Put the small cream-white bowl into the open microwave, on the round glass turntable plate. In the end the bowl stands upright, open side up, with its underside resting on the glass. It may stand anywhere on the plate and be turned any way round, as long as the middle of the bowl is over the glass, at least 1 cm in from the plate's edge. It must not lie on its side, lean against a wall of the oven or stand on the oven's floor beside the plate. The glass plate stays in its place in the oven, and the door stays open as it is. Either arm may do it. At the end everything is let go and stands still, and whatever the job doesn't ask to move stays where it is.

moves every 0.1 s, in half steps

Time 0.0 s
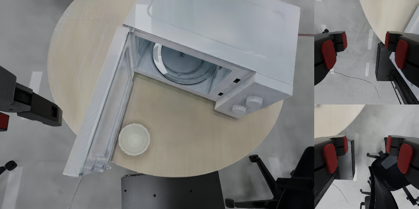C571 R643607263499600504599501513106e665454208 L429609272501600500600499507106e394546238

R490502495500496502500
R480504498500492504500
R457510490497482506500
R438512482495474510500
R414516475495466514500
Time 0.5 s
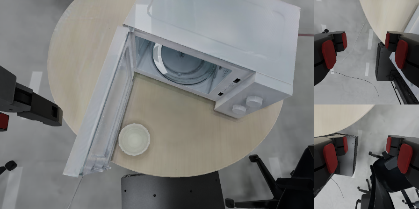C571 R632610258493600500596507527106e667455213 L429609272501600500600499508106e394546238

R400520472496460516500
R390520475498458518500
R388520479500458518500
R387518483502458520500
R389516485504458520500e509530569
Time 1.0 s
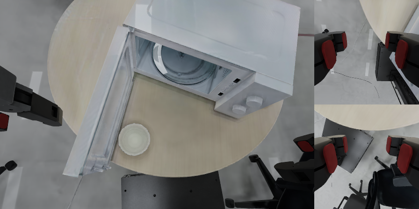C571 R604615251478597493577522560106e668460227 L429609272501600500600499507106e394546238

R386512491508458523500
R386512495510458523500
R388510499514460523500
R387508501516460526500
R387508505518462526500
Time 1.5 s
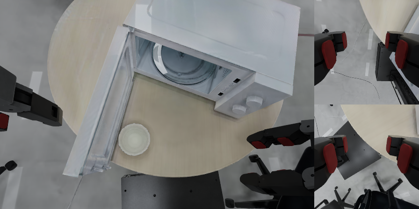C571 R575618249460591492544527586106e669470245 L429609272501600500600499507106e394546238

R387506507519464526500
R388504511521466528500
R390504513523466530500
R392504515525470533500
R394502515527472533500
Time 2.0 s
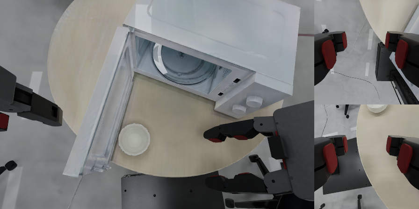C571 R547619250439579494509515598106e668489261 L429609272501600500600499507106e394546238

R396502516527476533500
R396504516529478533500
R400504516529482535500
R402504512528484537500
R407508509527488535500
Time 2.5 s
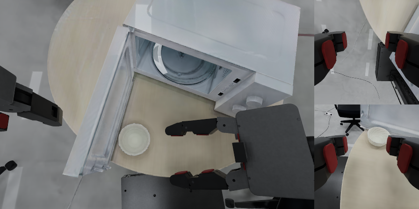C571 R521620253418558499491490599106e667519273 L429609272501600500600499507106e394546238

R409510507527492535500e476636516
R423508502521496530500e469616505
R436506498518500526500
R456504500512502519500
R472504499507500513500
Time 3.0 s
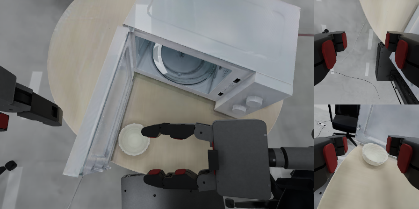C571 R505623253407537504493473596106e661545274 L429609272501600500600499507106e394546238

R486502501504500504500
R495500506
R499498508
R497498506
R497500506
R499500506
hold
R490506499500500500460
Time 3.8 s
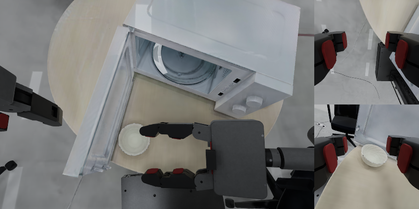C571 R504623253407536505494472596076e660547274 L429609272501600500600499507106e394546238

R480514494500500500460
R475530493500500500488
R470544495500500500471
R474546495500500500506
R478540496500500502506
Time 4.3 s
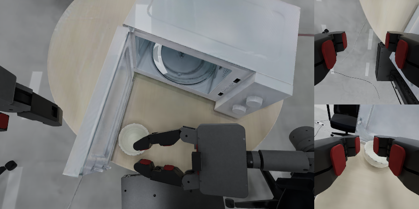C571 R498632253407536505494471596034e654554273 L429609272501600500600499507106e394546238

R486530499
R490524499500500500514
R492518499
R492514499
R496506500500500500475
